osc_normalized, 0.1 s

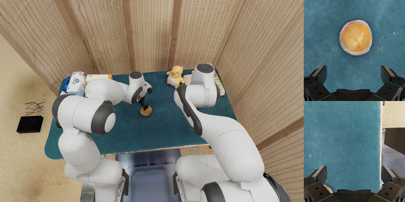R 332 -241 318, 1 0 -100, -100 -2 -1, 85. L 469 64 128, 0 -1 -100, -74 -67 0, 85. Camera -150 -21 1160, 53 0 -85, -2 -100 -1

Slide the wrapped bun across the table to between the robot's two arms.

[0.000, 0.000, 0.000, 0.000, 0.000, 0.000, -1.00, 0.000, 0.000, 0.000, 0.000, 0.000, 0.000, -1.00]
